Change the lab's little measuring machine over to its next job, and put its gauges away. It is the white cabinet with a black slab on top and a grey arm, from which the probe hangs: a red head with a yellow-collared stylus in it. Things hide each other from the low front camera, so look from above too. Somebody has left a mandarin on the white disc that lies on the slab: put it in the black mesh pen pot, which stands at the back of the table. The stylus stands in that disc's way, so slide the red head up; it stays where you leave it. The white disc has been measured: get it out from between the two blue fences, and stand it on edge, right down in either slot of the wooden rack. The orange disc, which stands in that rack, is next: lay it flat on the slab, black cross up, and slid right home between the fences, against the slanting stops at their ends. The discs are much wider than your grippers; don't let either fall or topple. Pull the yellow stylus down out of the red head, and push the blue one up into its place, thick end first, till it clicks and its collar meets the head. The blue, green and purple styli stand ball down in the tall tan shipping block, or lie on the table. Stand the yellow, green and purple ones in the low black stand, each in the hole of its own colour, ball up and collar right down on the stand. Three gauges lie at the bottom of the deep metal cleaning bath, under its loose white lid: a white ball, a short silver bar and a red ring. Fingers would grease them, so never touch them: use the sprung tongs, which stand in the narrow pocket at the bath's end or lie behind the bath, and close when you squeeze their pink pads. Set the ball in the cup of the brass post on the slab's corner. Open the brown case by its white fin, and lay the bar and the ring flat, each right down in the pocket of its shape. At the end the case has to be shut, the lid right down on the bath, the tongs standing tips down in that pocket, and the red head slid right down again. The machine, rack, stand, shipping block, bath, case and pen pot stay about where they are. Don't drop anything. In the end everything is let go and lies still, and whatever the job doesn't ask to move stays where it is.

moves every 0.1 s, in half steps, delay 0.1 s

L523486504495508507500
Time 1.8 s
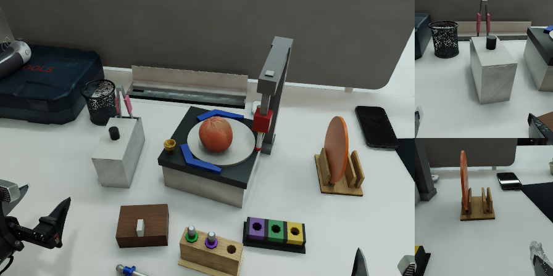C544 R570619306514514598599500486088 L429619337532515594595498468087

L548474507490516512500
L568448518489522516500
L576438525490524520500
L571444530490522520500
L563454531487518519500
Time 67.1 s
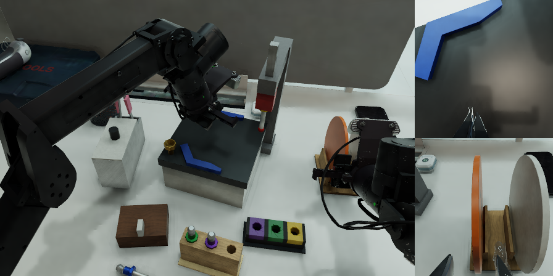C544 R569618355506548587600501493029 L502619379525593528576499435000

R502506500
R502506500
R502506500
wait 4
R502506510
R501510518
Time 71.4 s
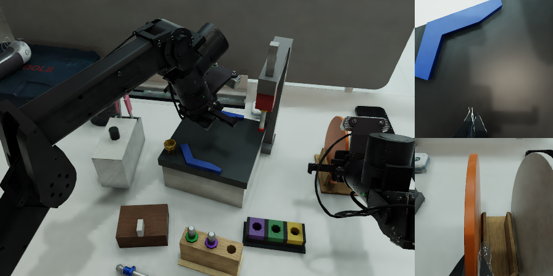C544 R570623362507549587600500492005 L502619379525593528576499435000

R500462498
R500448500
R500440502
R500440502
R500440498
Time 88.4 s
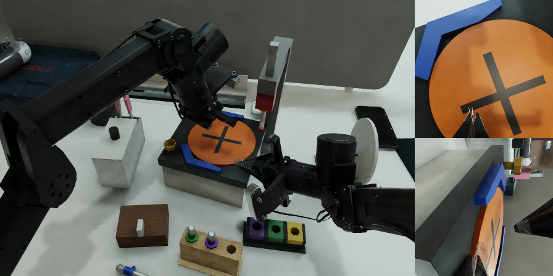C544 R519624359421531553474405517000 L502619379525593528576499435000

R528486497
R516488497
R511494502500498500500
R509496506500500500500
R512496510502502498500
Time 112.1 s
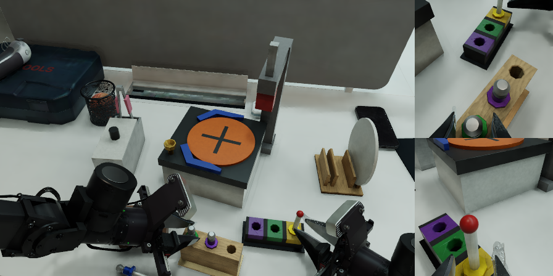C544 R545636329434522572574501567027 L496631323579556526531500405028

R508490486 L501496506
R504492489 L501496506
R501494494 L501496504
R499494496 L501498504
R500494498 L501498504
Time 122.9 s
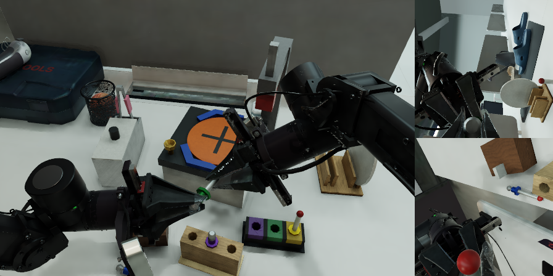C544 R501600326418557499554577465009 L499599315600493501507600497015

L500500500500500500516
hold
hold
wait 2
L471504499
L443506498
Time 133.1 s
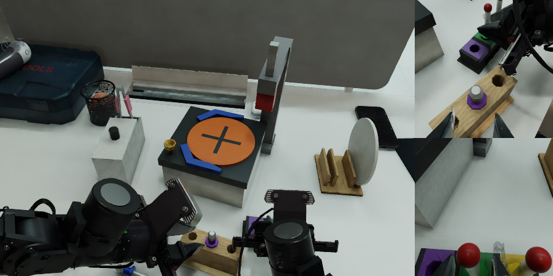C544 R533637333503548588600500496027 L498626317575556536543499410032

R499482472 L527516513
R501482471 L529512515
R517466468500496500500 L527510513
R532450464498490500500 L527510513
R527456471496488499500 L520506510
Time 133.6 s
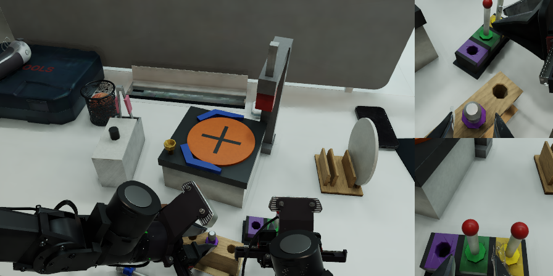C544 R535631327501547588600501498027 L503630320574557535543499410032

R529462472493486495500 L511500506
R533454471491482496500 L505494503
R534444477495482497500 L502494502
R532448476493480497500 L502496502
R535448471493478497500 L502496502
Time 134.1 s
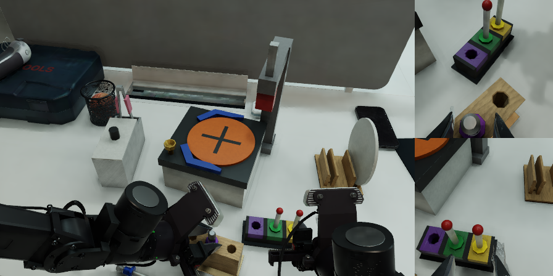C544 R544619320491552585600501510027 L505631320574557535543499410032

R529448472495480497500 L502496502
R526452475495480497500 L502496502
R524458477495480497500 L502496502
R519460480495482497500
R513466483498484498500
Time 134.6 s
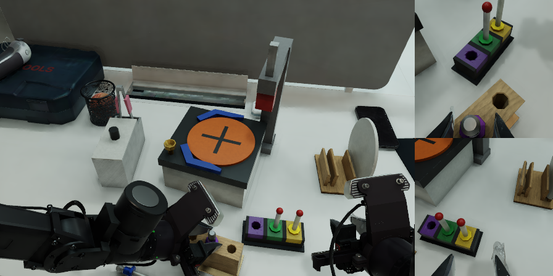C544 R553608315483556581598500521027 L505631320575556535543499410032

R506478489500488498500
R504480491500490498500
R507478493500492500500
R507478493502494500500
R505482493502492500500
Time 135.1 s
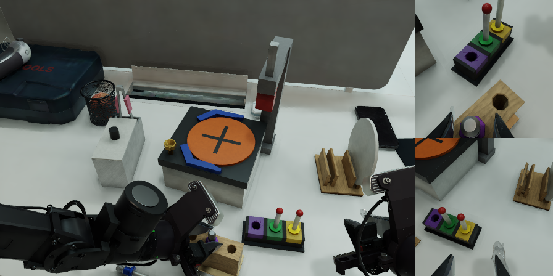C544 R555605313479557579597501526027 L505631320575556535543499410032

R503480493502492500500
R503478495502494500500
R503480495502494500500
R502486498
R498490498
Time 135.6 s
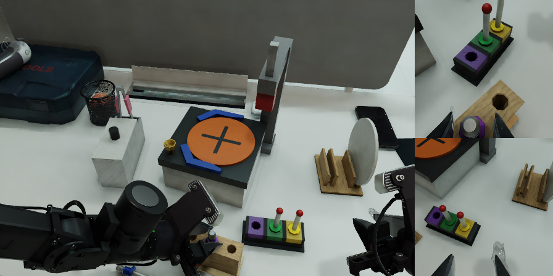C544 R557602312476558578596501528027 L505631320575556535543499410032

R496492499
R496490501
R496490501
R496490501
R496490501
R498490500
R498490500
R498494500
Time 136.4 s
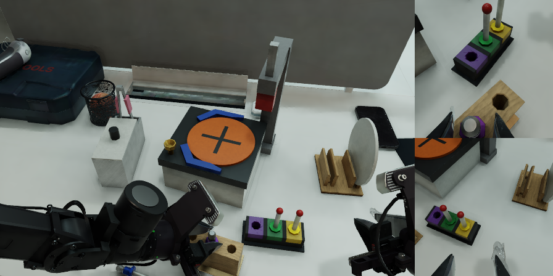C544 R557602312476558578596501529027 L505631320575556535543499410032

R498494500
R498494500
R498494500
R498494500
R498494500
R498494500
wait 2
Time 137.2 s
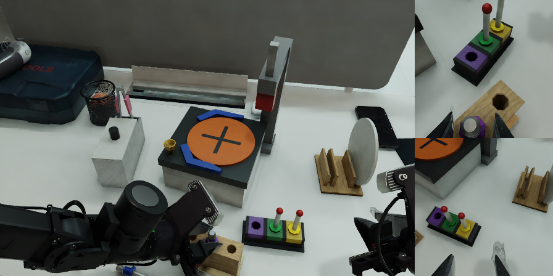C544 R557601312475557578596501530027 L505631320575556535543499410032

hold
L500500500500500500468
L500500500500500500468
L500500500500500500481
L500500500500500500487
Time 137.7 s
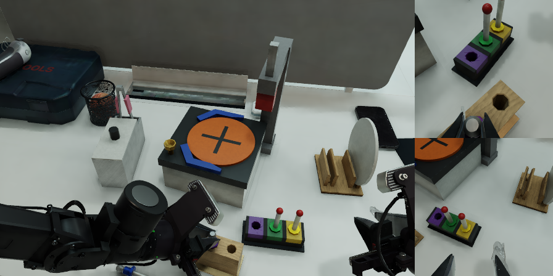C544 R557601312475557578596501530027 L505631321575556535543499410014

L500500500500500500487
L500500500500500500487
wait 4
L500476500
L500450500
R494508499510506510500 L500430500
R486514501520512523500 L498430498
R474518503524518532500 L495434497
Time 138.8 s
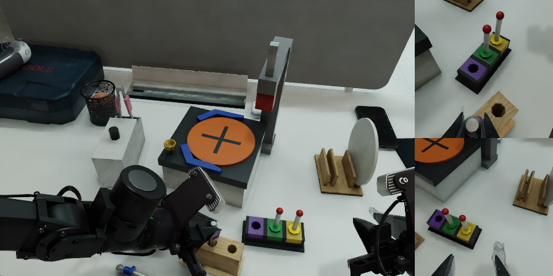C544 R555603311475551582596503528027 L506620321575555536543499410014

R465514509525520534500 L493438497
R458510514523524536500 L496456501489498498490
R452508517523528538500 L498474502479498494490
R444504516521530539500 L500488502468496490490
R444500518519532539500 L504492501463494485490
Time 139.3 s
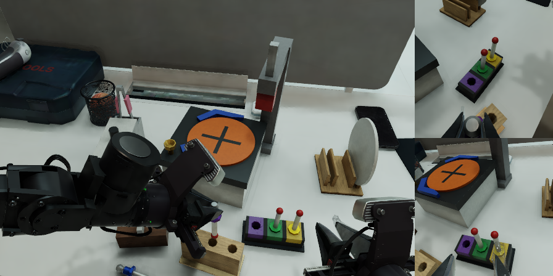C544 R542607312473531591595522520027 L506609322577555532544491411014

R470494516513526528500 L504498499473496489490
R470490514514526530500 L504496499473498489490
R454492513516526534500 L507492503469496485490
R463496509513520526500 L507492503473496489490
R467484510514522530500 L506492501471496487490
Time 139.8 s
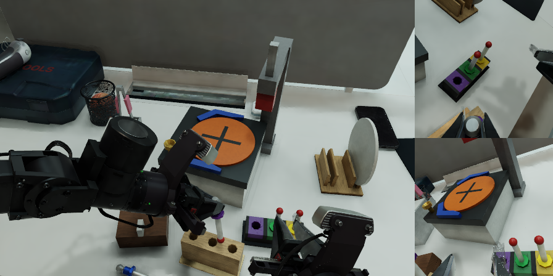C544 R529608315482518597591540510027 L506609323581554523545466418014

R455480510515524536500 L507490503466496482490
R450476507518524541500 L509488504459494479490
R464464505523526547500 L511486504459494479490
R480460500523524547500 L511486504459496479490
R489458496521522547500 L511484504459496479490
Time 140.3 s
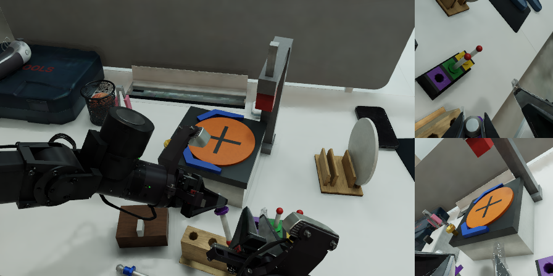C544 R516604316495501600577563504027 L508607325587547511543436436014

R506456489521518545500 L511484504459494479490
R516458485520516543500 L509484504459494479490
R519474490513512528500 L509486504457494477490
R513492495506506511500 L509488502458496479490
R508502499 L509488502458496479490
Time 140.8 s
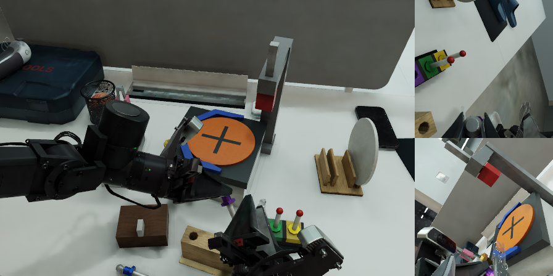C544 R517596315506488599558581507027 L510605327594535503534414463014

R506506499 L507488503458496479490
R504506499 L507488505458494479490
R504506499 L507486505458494479490
R504506499 L507484505459496479490
R506506499 L507486505459496479490
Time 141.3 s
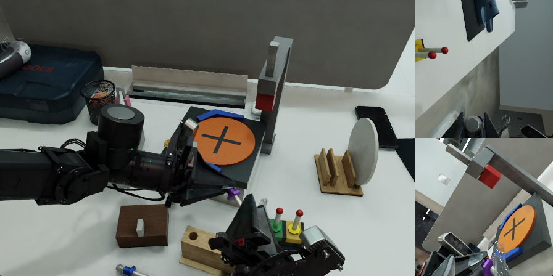C544 R517596314506487599558581507027 L511603329598521500521402495014

R506506499 L507486505458494479490
R504506499 L507486505458494479490
R504506499 L507484507459494477490
R504504499 L505484507459494477490
R504506499 L505480507459496477490
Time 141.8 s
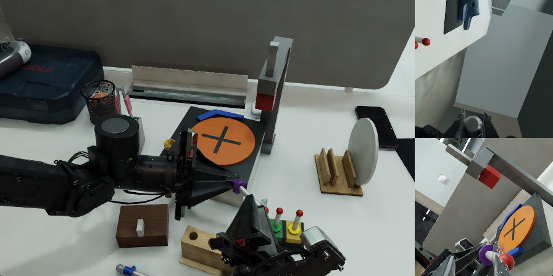C544 R517596314505487599558581507027 L513603331600506501506404528014

R506508501 L505476507459496477490
R508508501497504496500 L503478504475498484490
R504508501 L500490500489498494490
R504508501
R504506499
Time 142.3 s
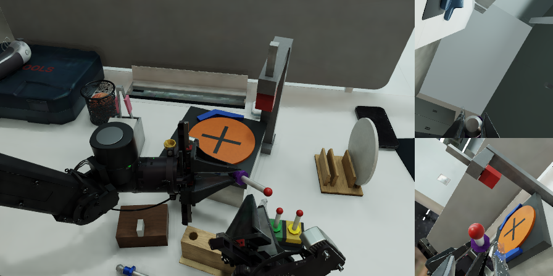C544 R517596314506487599558581507027 L513600333600497502496410544014

R504506499
R504506499
R504506499
R504506499
R504506499
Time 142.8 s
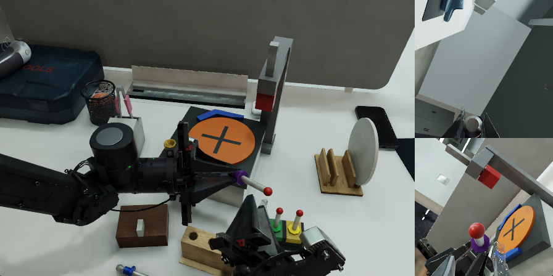C544 R517596314506487599558581507027 L513600333600497503496411545014

R504506499
R504506499
R502504500
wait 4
R503500516
R503496528
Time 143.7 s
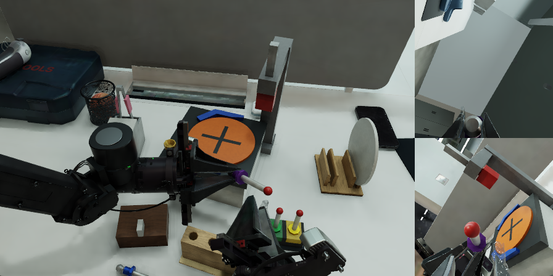C544 R517597315507488599559580506027 L513600333600497503496410544014

R500494533
R496496521
R497496517
R497496517
R497496519
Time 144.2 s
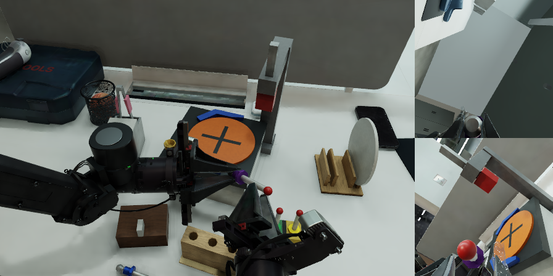C544 R518596320507488599560580505027 L513600333600497503496410544014

R497496517
R497496517
R499496516
R498498513
R497498507
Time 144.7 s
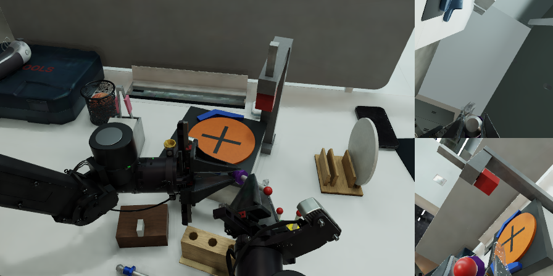C544 R518596324507488599560580505027 L513600333600497503496410544014

R496498503
R498498502
hold
R498496502
R498496502
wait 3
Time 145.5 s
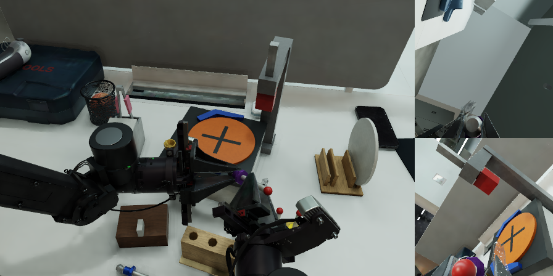C544 R518596324507489599560580505027 L513600333600497503496410544014

hold
R500498500500500500472
R500500500500500500472
R500500500500500500486
R500502500500500500493
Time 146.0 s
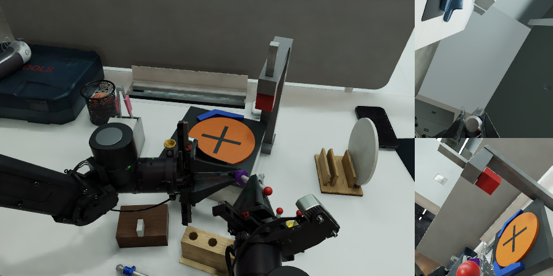C544 R518595324506488599559580506008 L513600333600497503496411544014

R500502500500500500493
R500500500500500500493
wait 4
L500500500500500500519
L500500500500500500519
L500500500500500500516
hold
hold
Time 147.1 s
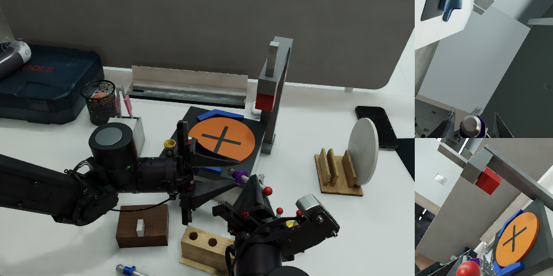C544 R518595324506488599559580506008 L513599333600496503495410544031

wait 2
L474502501
L447504500
L442512507505500505500
L451518511512500510500
R503512506490498490493 L471528520520500521500
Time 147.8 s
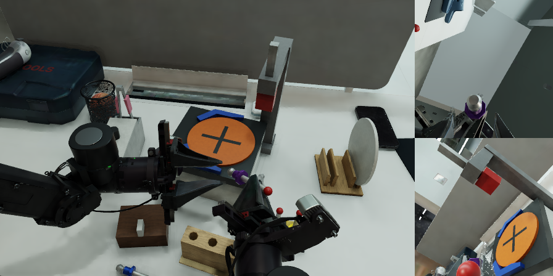C544 R518595324506488599559580506008 L504600334600499504497409542031

R506524511478498480493 L487534527526500530500
R507532515471496473493 L490528532531502533506
R505538515468494471493 L482524534532502533506
R507540515468494471493 L474516535532502533505
R506538513468496471493 L470510536532502533500
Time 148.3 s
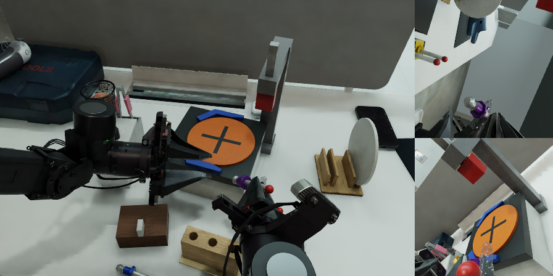C544 R520601327503508600573568493008 L500604342598520507518404521037

R508536513470496471493 L462504538532502533500
R508534513470496471493 L458504538531502533500
R510532512470496471493 L452502539531504533500
R510534512470496469493 L450500538531506533500
R510536510468496469493 L448502538531508535500
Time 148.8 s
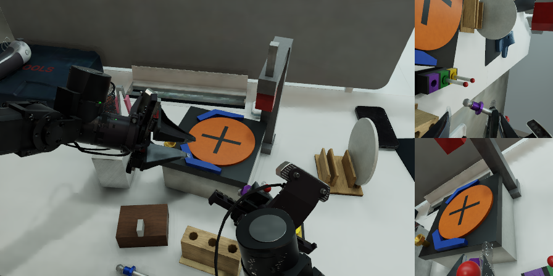C544 R521609331503531595586548482008 L491602352591539514540409496038

R510536510468494469493 L448506536527510536500
R510534512470494469493 L445508535525512536505
R512534512470496469493 L443508533525514536505
R512532510470496469493 L443512531525516536500
R514530510470496469493 L442514529525518534500
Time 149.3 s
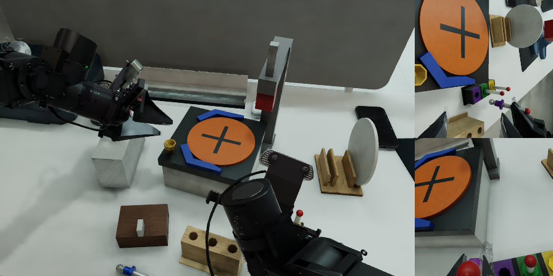C544 R523616334508552585595522477008 L479600362579558518561426472042

R512532510472494471493 L442516529523518534500
R514532510472494471493 L442516529523518534500
R509542506482496479493 L444520527521520535500
R506550501492500487493 L444524525519522535500
R504534499 L445530522519522535500
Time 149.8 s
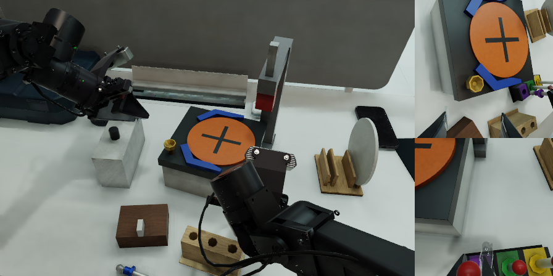C544 R524626335515565575598502479008 L466603370565573521572450451042

R504508501 L445532522519522535500
R503492504 L449534522519524535500
R503494504 L449536522517524536500
R504494501 L453538519514522532500
R504494501 L460534516511518528500
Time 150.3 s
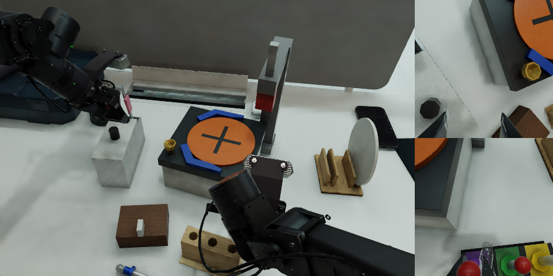C544 R524628335515565574598501479008 L455610375548584524572478434042

R504494501 L467530510508516523500
R504494501 L481520506505510513500
R504494501 L484520503504508511500
R504496501 L487522505502508512500
R502496502 L485520505502508512500
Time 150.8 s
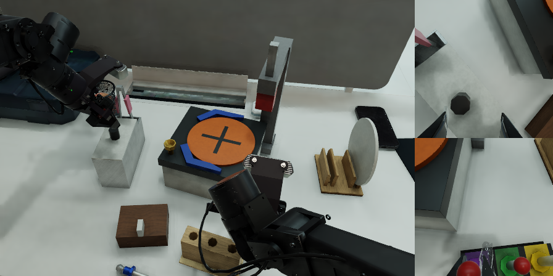C544 R525627336516565575598501478008 L451614377540588526568491427042

L487518505502506510500
L487518505504506509500
L486520503502506510500
L486518503502506510500
L490512502501504506500
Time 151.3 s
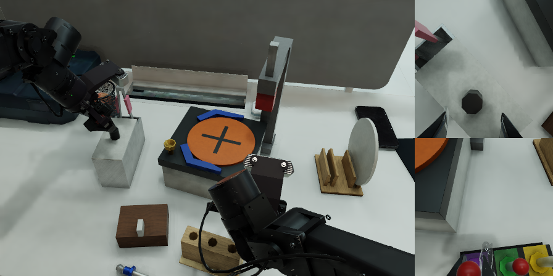C544 R525627336516564575598501478008 L448617378535589528565498424042

L494510499
L496508499
L497506496
L497506496
L497508496
L497506496
L497506496
L497506496
L497506496
L497506496
L497506496
L497506496
L497506496
L497506496
L497506496
L497506496
L498504498
L500504498
L500504498
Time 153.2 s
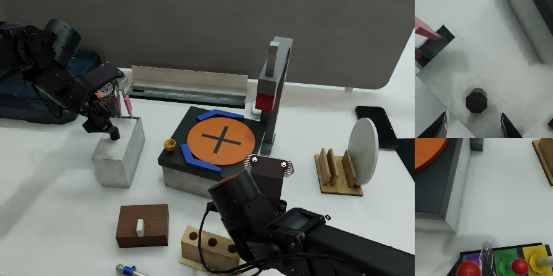C544 R525627336517564575598501478008 L448618379534590528564499423042

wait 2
R500508500
R500518500
R500522500
R500524498
R500522500
R500524500
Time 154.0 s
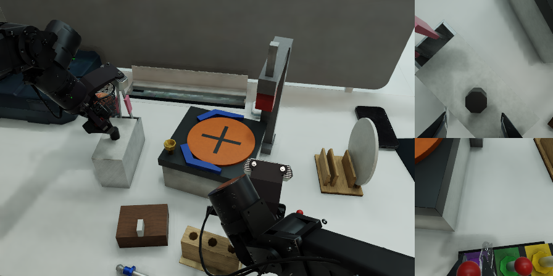C544 R525630336517564575598501478008 L447618378534590527564499423042

R500524500
R500524500
R500518502
R500518502
R500520500
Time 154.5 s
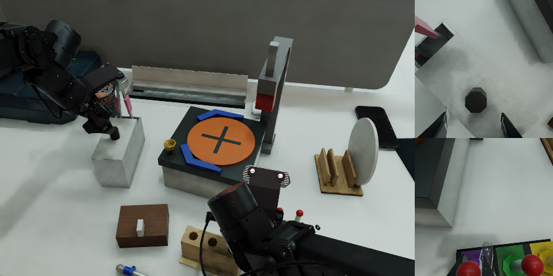C544 R525634336517564575598501478008 L447618378534590527564499423042

R502520500
R502512500
R502506500
R502506500
R502506500
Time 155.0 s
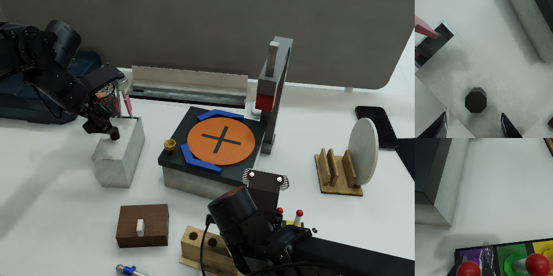C544 R525636336516564575598501478008 L447618378534590527564499423042

R502506500
R502506500
R502506500
R502506500
R500506500
R500506498
R500506498
R500506498
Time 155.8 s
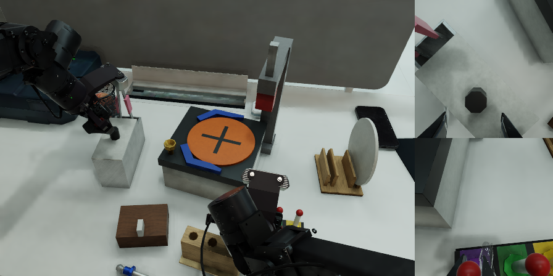C544 R525636336517563576597501478008 L447618378534590527564499423042

R500506498
R502506498
R502506498
R499506496
R499506496
R500506498
R500506498
R499506496
R499506496
R502506498
R502506498
R500506498
R499506496
R499502496
R500500498
R502500498496498499521
R502500498496498499521
R499500496498498500515
R495500497
R496498499
R496498499
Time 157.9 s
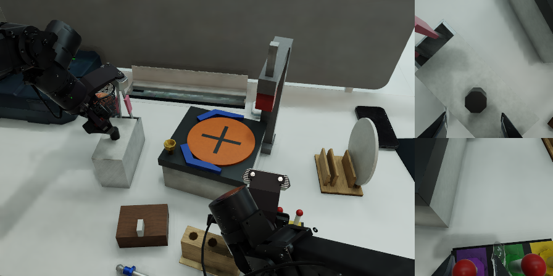C544 R525636336517564575597500478027 L447618378534590527564499423042

R496500499
R493494485
R489488472
R487486464
R493486463
R477474466491488496500
R460460471486476492500
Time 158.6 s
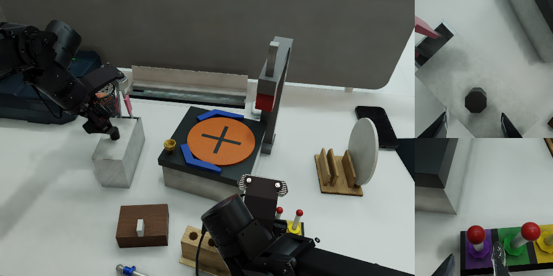C544 R522633329515565575598499481027 L447618378534590527564499423042

R447458477482466491500
R447464477480462490500
R449474475477460486500
R449478475479460486500
R449486477479460486500
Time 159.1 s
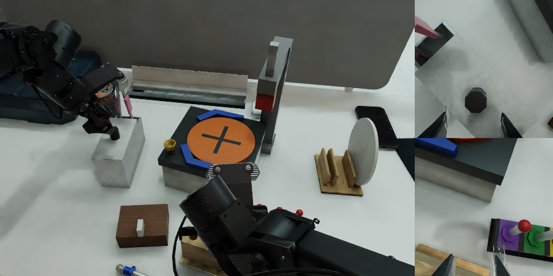C544 R509623326500573568599491509027 L447618378534590527564499423042

R451492477477460486500
R453498476477460486500
R454502474477460486500
R454508474477460486500
R454508474479460486500
